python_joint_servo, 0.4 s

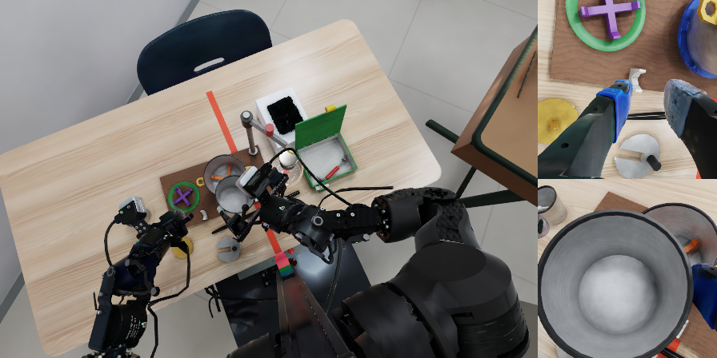R joints 20 35 -69 121 45 -43 -26, 249 31 207, 66 53 -54, 48 -84 -24, 86. L joints 1 -55 23 108 -77 26 41, 269 184 140, 47 -27 -84, 8 -93 35, 22. Camera 144 1 770, 18 -8 -98, -41 -91 0
right.servo_j([0.354, 0.611, -1.202, 2.114, 0.782, -0.746, -0.462])
right.gripper.move(0.086)
left.servo_j([0.025, -0.959, 0.395, 1.888, -1.349, 0.450, 0.713])
left.gripper.move(0.022)

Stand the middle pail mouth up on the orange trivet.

right.servo_j([0.480, 0.413, -1.160, 1.821, 0.614, -0.670, -0.690])
right.gripper.move(0.065)
left.servo_j([-0.251, -0.826, 0.524, 1.650, -1.191, 0.523, 0.944])
